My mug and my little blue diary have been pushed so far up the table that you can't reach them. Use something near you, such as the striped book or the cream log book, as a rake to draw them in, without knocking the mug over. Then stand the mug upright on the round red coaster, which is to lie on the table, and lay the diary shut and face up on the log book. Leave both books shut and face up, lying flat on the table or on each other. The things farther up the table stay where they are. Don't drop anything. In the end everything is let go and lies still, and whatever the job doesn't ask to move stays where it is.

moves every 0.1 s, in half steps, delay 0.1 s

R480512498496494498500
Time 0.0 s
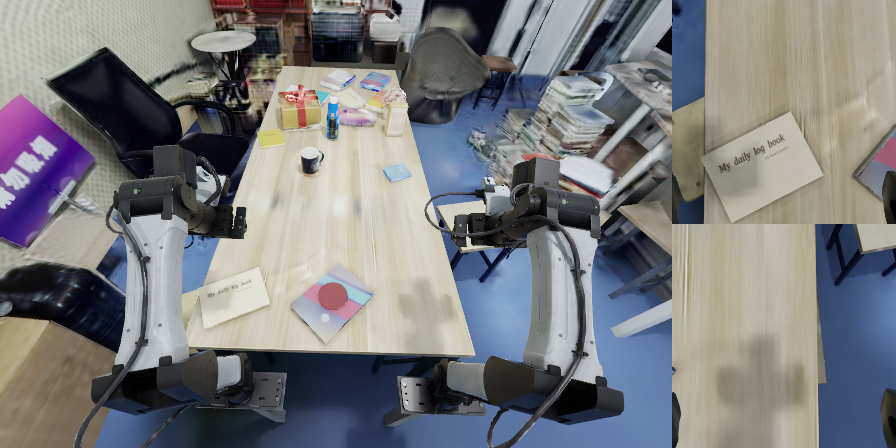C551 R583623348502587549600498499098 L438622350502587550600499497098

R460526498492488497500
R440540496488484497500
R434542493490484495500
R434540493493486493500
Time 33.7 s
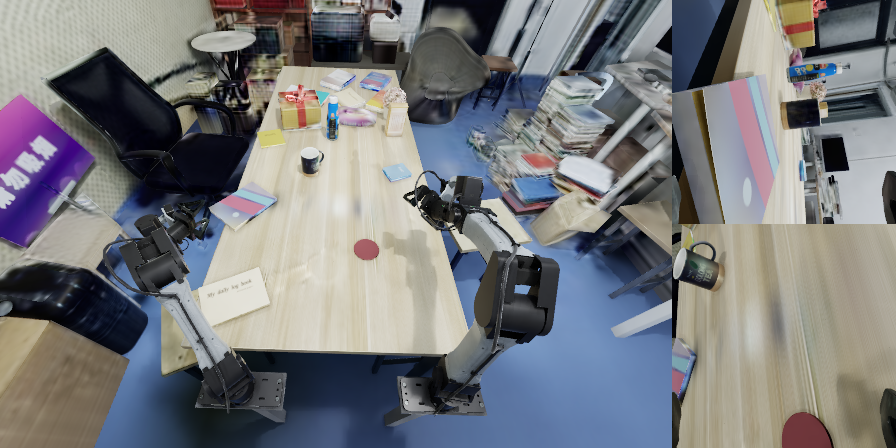C551 R566653402457555571571570488098 L388683415545507589515401501098

L513556489495514473500
L509542493498512480500
L507536495498512482500
L504536496498512484500
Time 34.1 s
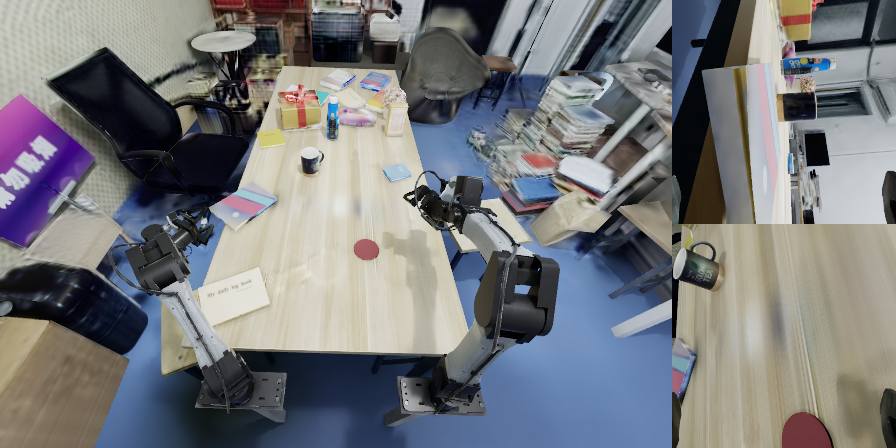C551 R566653402457555571571570488098 L389689414548503588506400500098

L506536497500512484500
L507536495497510486500
L509532493493510487500
L507526495495510491500
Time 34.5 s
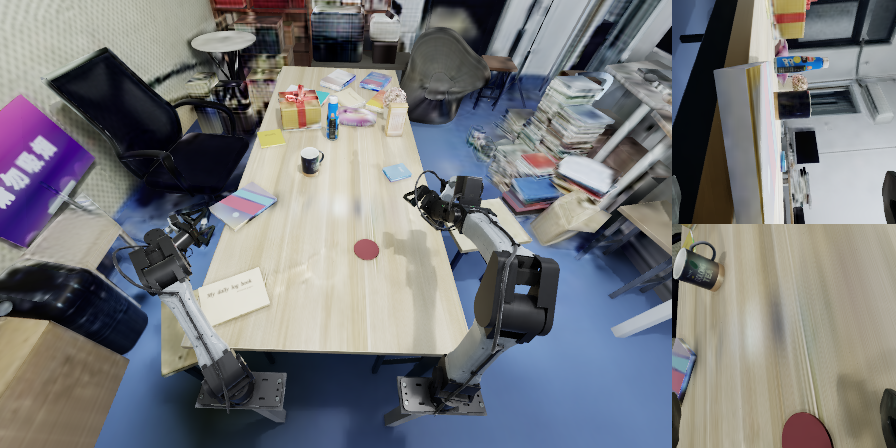C551 R566653402457555571571570488098 L388691414549499587502400498098

L507520495496508496500
L507520495496508496500
L507522495498508496500
L504520496498506496500
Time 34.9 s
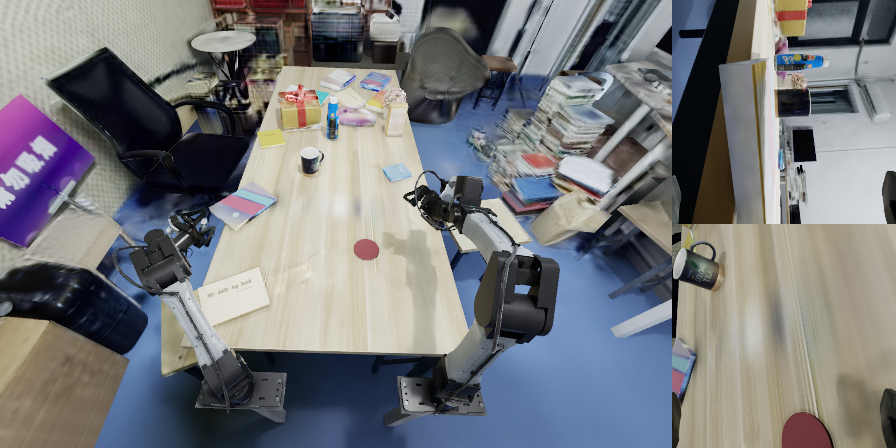C551 R566653402457555571571570488098 L389691413550499587500400498098

L504516496498504496500
L502506498
hold
L498496502
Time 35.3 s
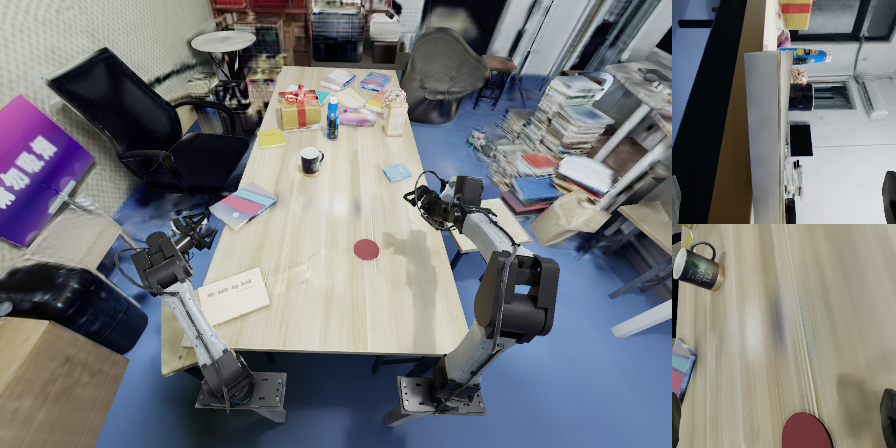C551 R566653402457555571571570488098 L389694413552499585498400500098

hold
hold
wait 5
L505502511
L510504521
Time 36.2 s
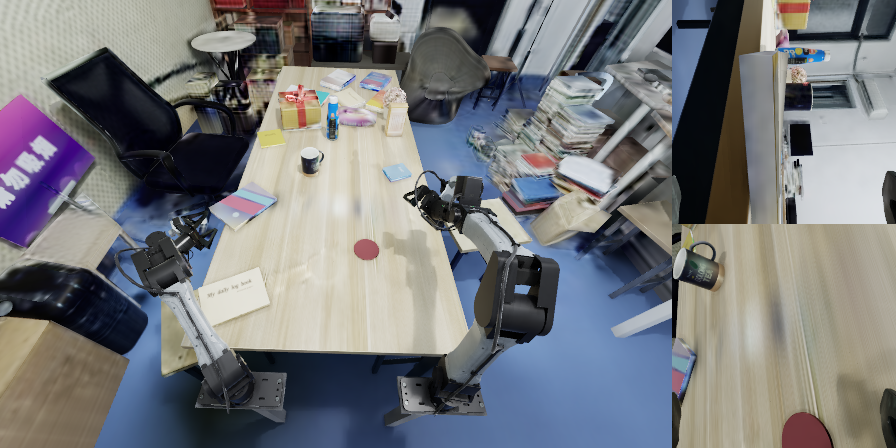C551 R566653402457555571571570488098 L389694413552498585498400499098

L518508538
L525512547
L533514550
L530510539
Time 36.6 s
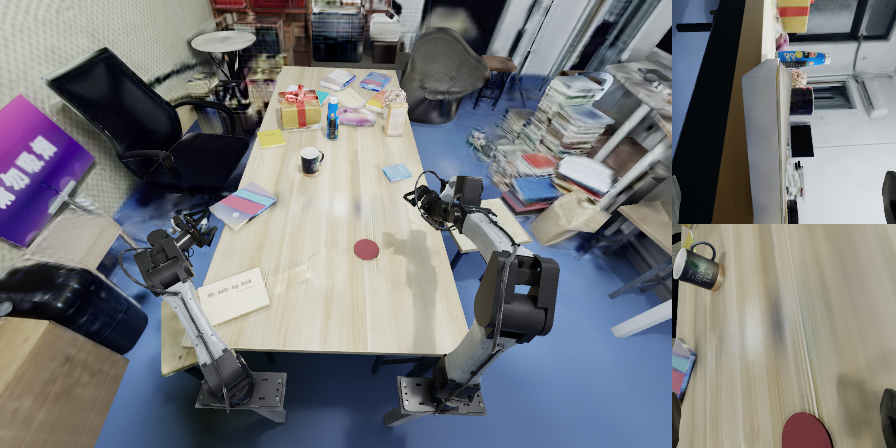C551 R566653402457555571571570488098 L389694417552498585499400498098

L525508535496498500500
L519506530
L519504530
L521506530
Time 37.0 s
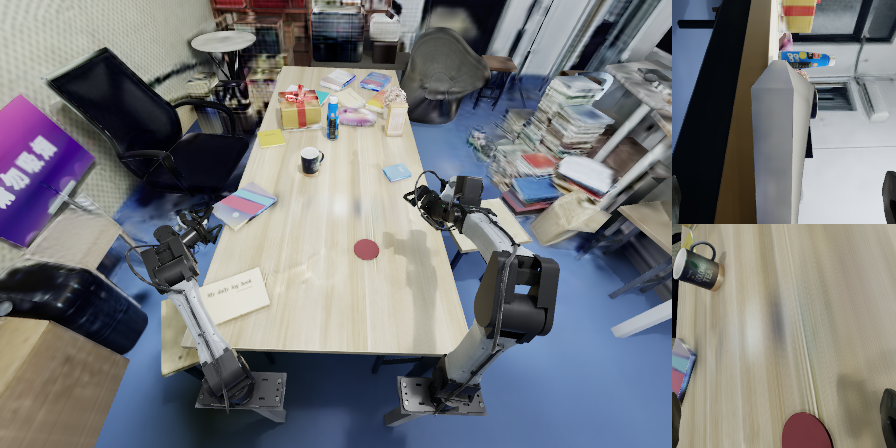C551 R566653402457555571571570488098 L391696421552499586497400500098

L523508529
L521510526
L521508526
L520506524
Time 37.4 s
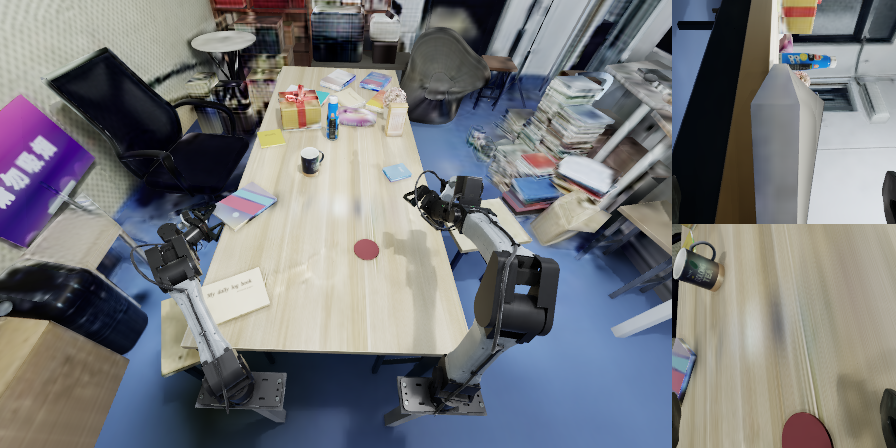C551 R566653402457555571571570488098 L393696424552499586497400500098

L518506520
L516504516
L515504512
L515504512
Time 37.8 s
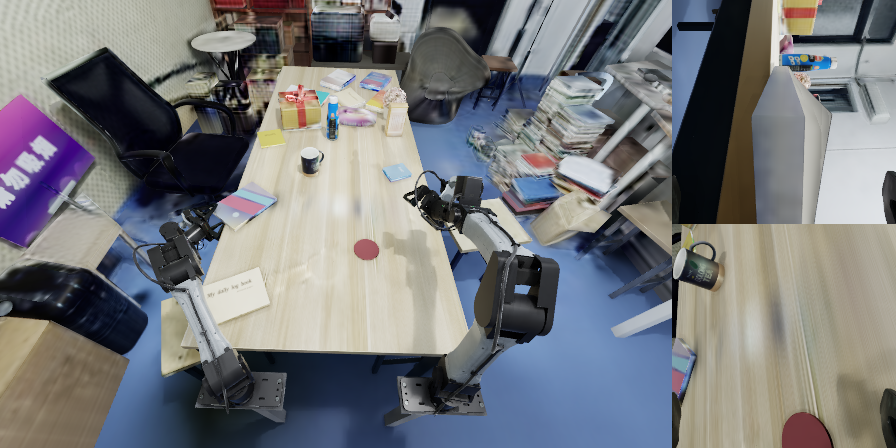C551 R566653402457556571571570488098 L393697425551499586497400500098

L515504512
L515504512
L513504509
L510502505
hold
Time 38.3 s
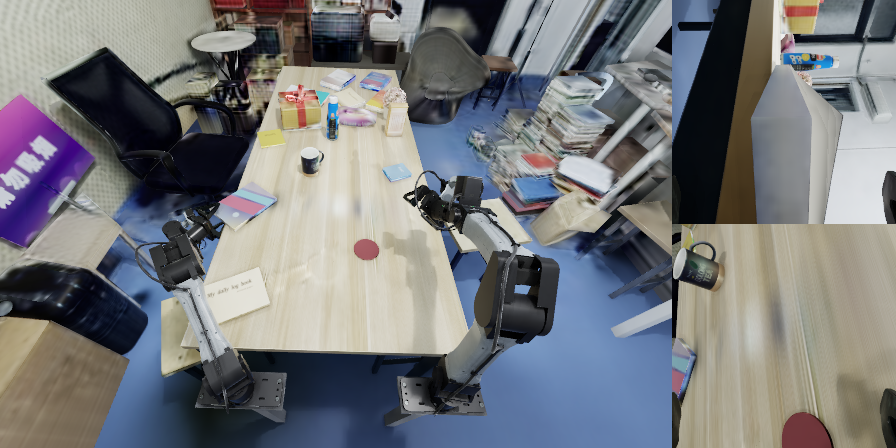C551 R566653402457556571571570488098 L395697426552499586498400500098

hold
hold
hold
L498500500500500498460
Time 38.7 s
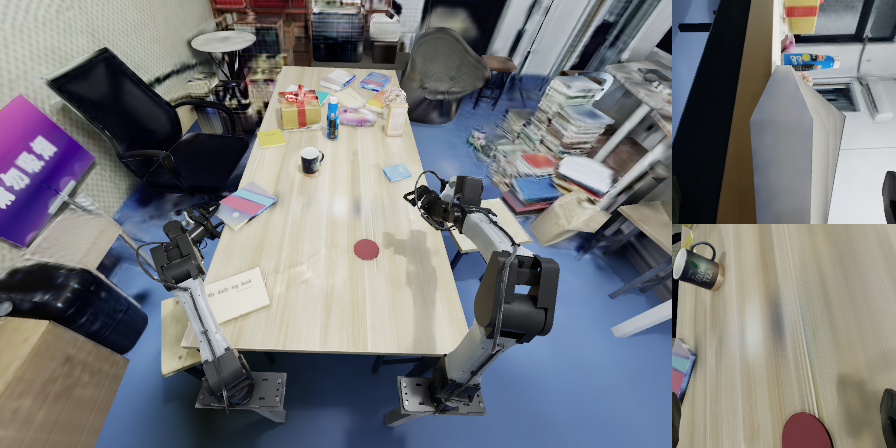C551 R566653402457556571571570488098 L395697427551499586499400500098

L500502500498500498460
L500502500498500498460
L500500500500500498460
L500498500500500498460
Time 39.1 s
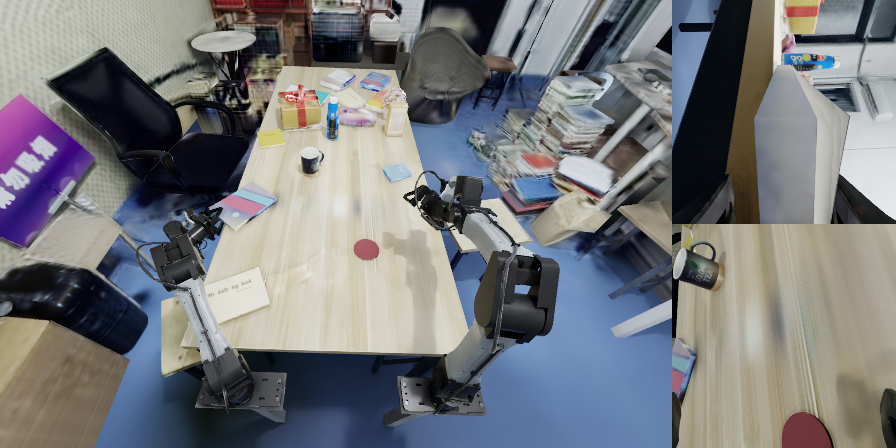C551 R566653402457556571571570488098 L395697427551499586499400500037

L500500500500500498473
L500506498496500498483
L500506498498500498483
L500504498498500498483
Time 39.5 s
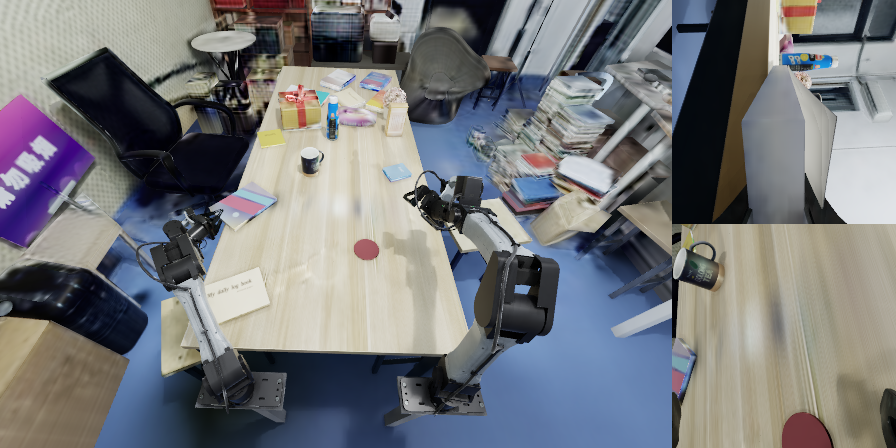C551 R566653402457556571571570488098 L395696427552499586499400499018

L500504498
L500504498
L500504498
L500504498
L500504498
L500504498
L500490498
L500474498
L500438498
L500402498498496500490
L506358503500492502490
L509324507503490506490
L509336513513492513490
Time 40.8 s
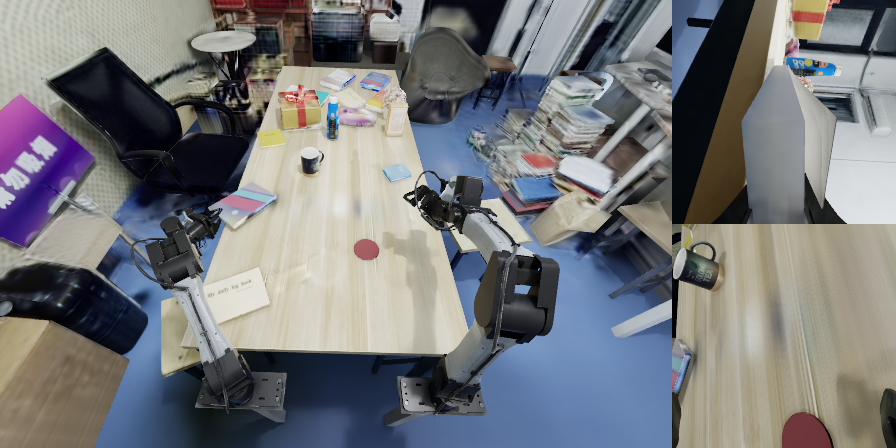C551 R566653402457556571571570488098 L396692425548506587490401513018

L505350515524496521490
L522334520524496521490
L523358514520498518490
L538320524522496520490
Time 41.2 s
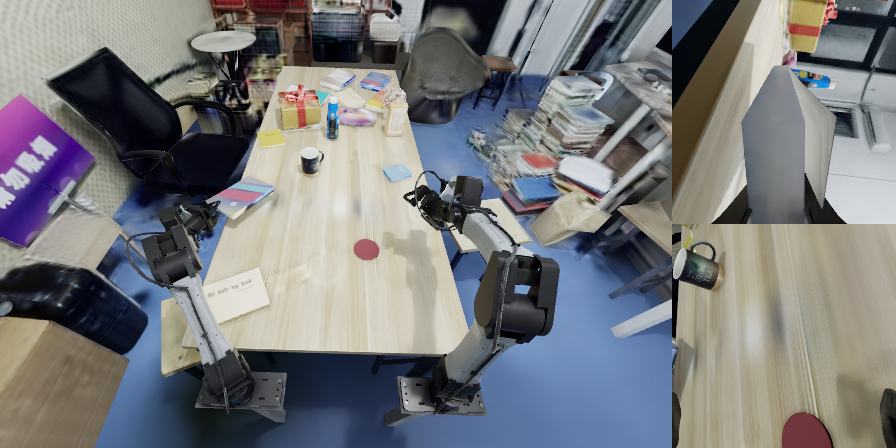C551 R566653402457556571571570488098 L396685427544508589490401514018

L532326519524500521490
L521342512526500521490
L532326517526498521490
L525350513522496518490
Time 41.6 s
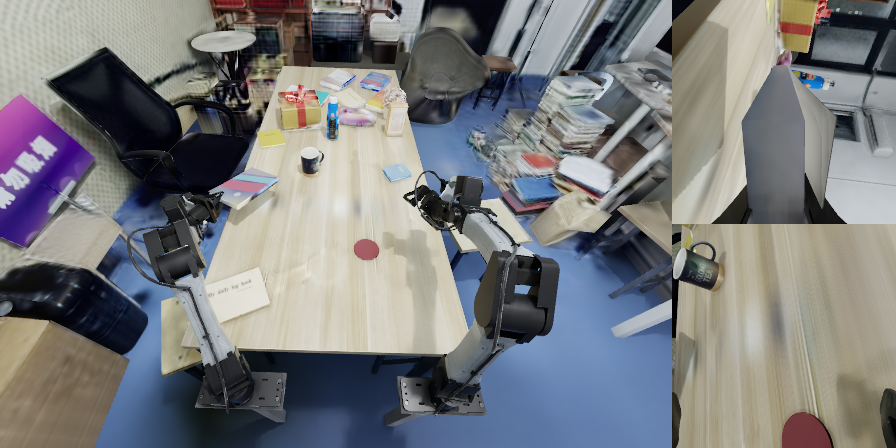C551 R566653402457556571571570488098 L401676430543509590491401515018

L523356508526498521490
L539326516526498521490
L531340509524498519490
L525346507526500519490
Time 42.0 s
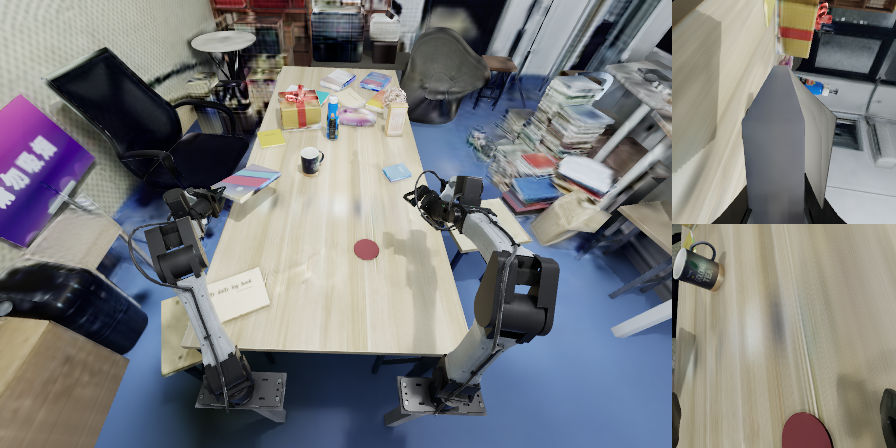C551 R566653402457556571571570488098 L404672433540512591491402517018

L516356502530502519490
L541342516524496519490
L539348516524496519490
L537344514530498521490
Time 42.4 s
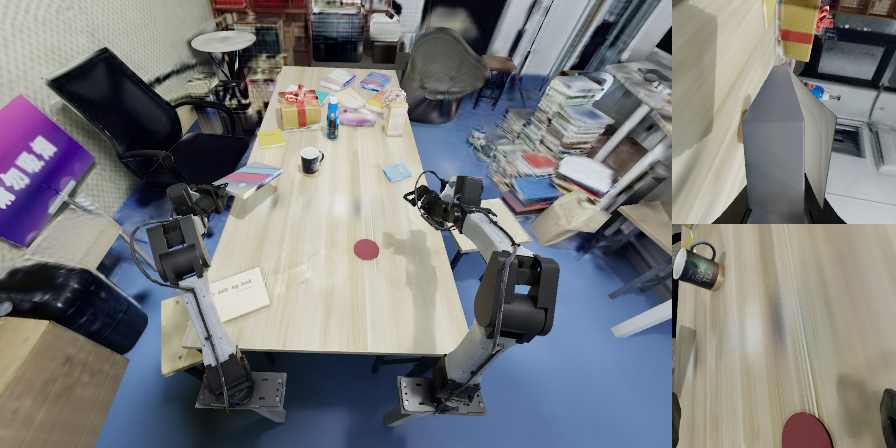C551 R566653402457556571571570488098 L407669435538515591491402520018

L524342504534502522490
L506350499532502519490
L502356496532502519490
L502356496532502517490
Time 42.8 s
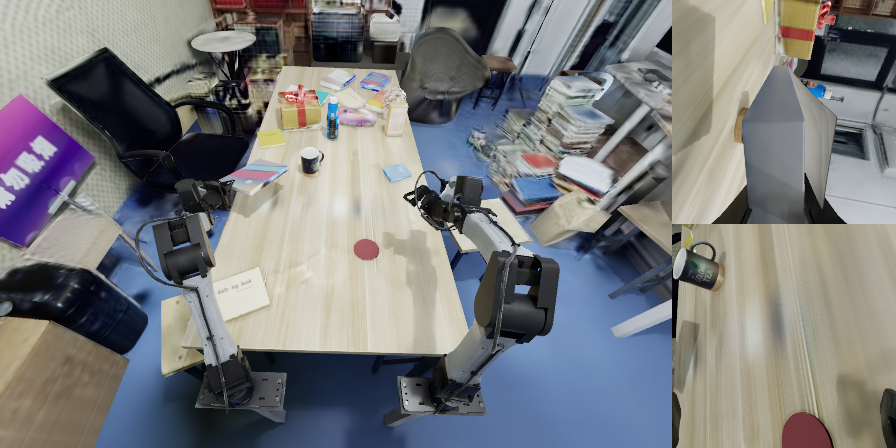C551 R566653402457556571571570488098 L411667437537515592492402520018

L539336516526496517490
L539358516523496514490
L553386528517492512490
L569424535509490509490
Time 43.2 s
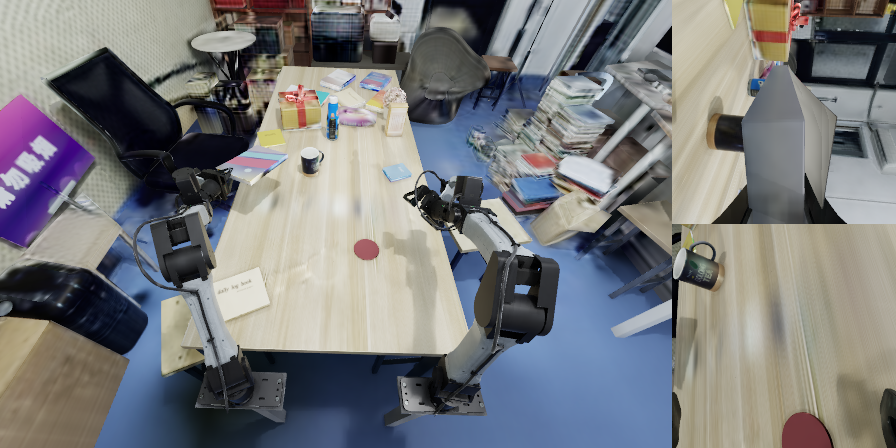C551 R566653402457556571571570488098 L414653438535510593498401512018

L574452542501484506490
L553456534504484504490
L547448535507482507490
L546444539508480505490
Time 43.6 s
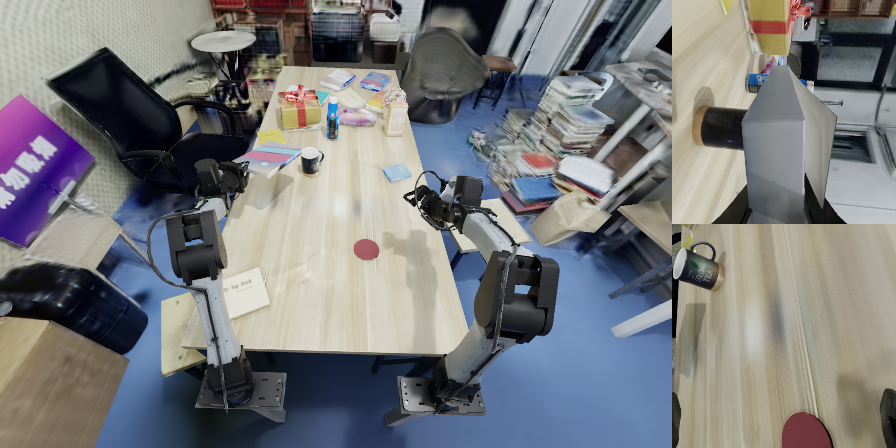C551 R566653402457556571571570488098 L427652444532514594500401515018

L552448546506476505490
L541456536506480505490
L548470539504482502490
L552486542500480502490
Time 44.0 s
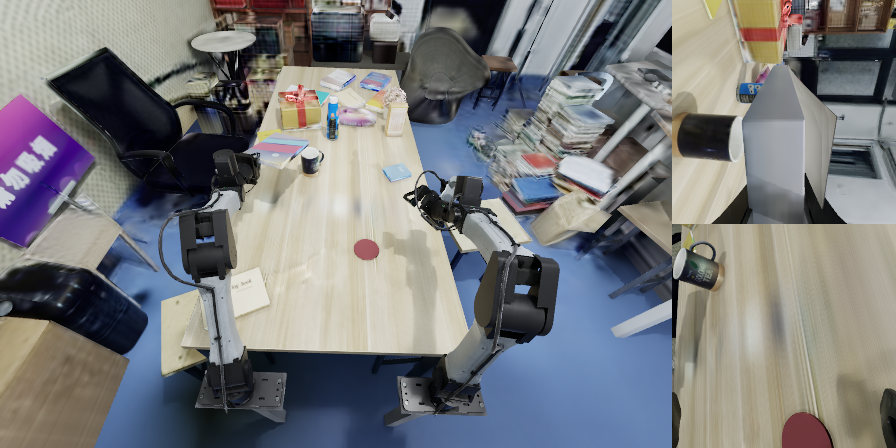C551 R566653402457556571571570488098 L436646449524514596502401514018

L555494550500476502490
L542508542498480500490
L544524543496480500490
L545532547494480499490
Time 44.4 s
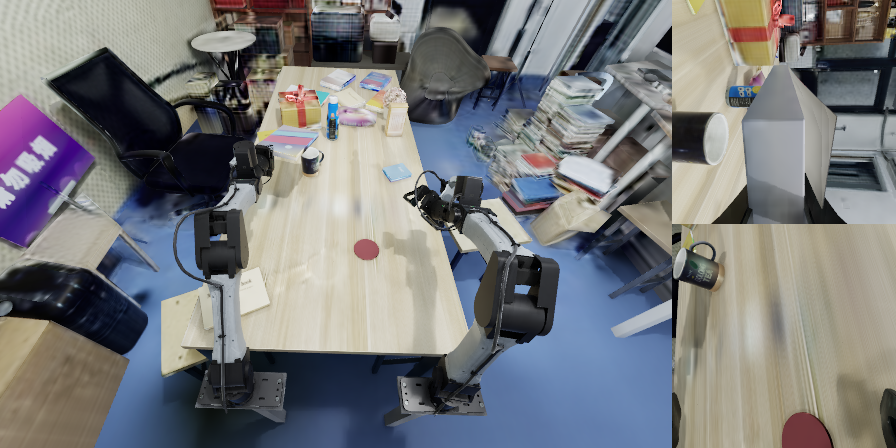C551 R566653402457556571571570488098 L447643455517514597504401514018

L547530551494476497490
L540522540496480498490
L537520534498482496490
L529516531500484496490
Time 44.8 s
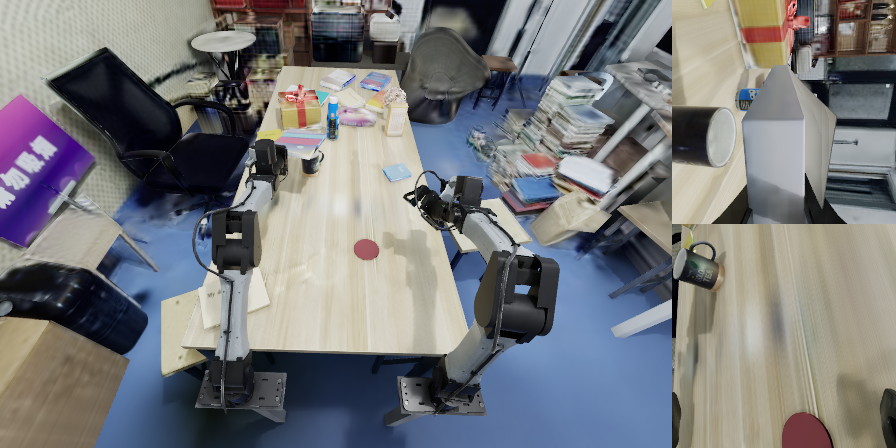C551 R566653402457556571571570488098 L457647461510519598505402518018

L521516530500484496490
L517520526500484496490
L518522522500486496490
L516520520500490496490
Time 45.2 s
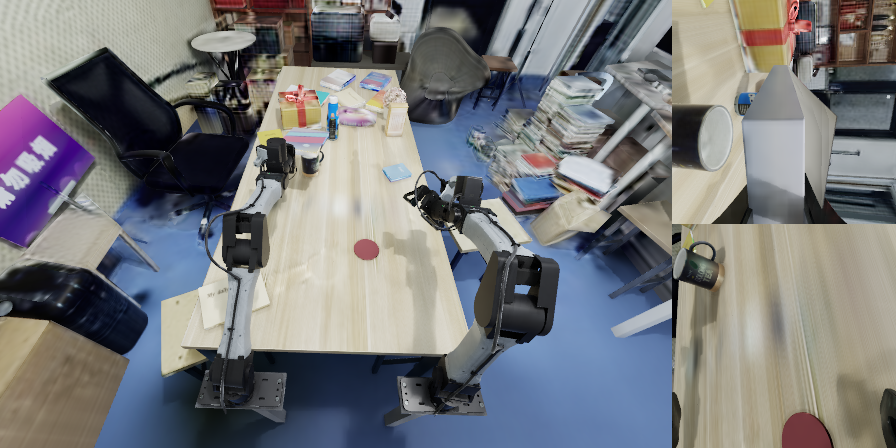C551 R566653402457556571571570488098 L461648465505519598504402519018

L514518518498492496490
L512516515500492496490
L512514515500492496490
L517514514500492496490
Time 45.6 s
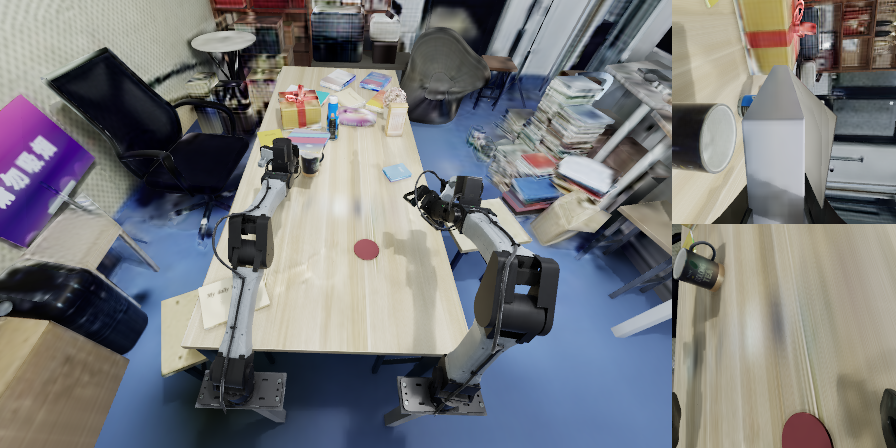C551 R566653402457556571571570488098 L463650467502520598504402520018

L515514512500494496490
L511514509500494496490
L505514507500496496490
L501514506500496496490
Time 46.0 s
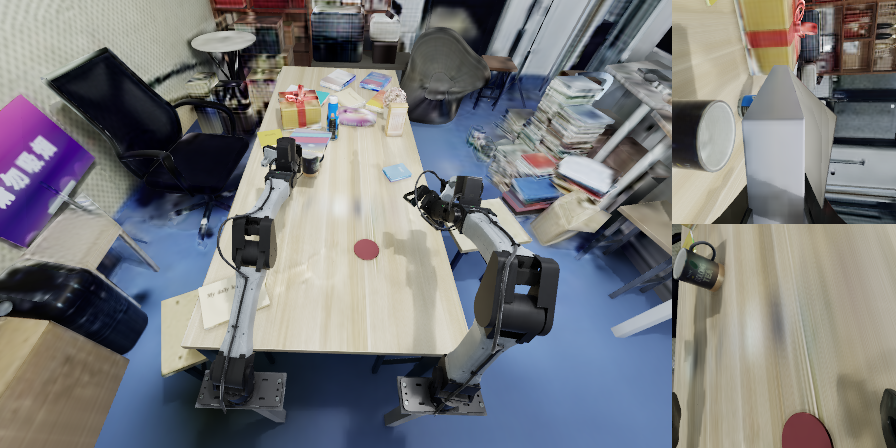C551 R566653403457556571571570488098 L465650467501520598504402520018

L499514506500496496490
L499514506500496496490
L501512506
L504506504
L504500502
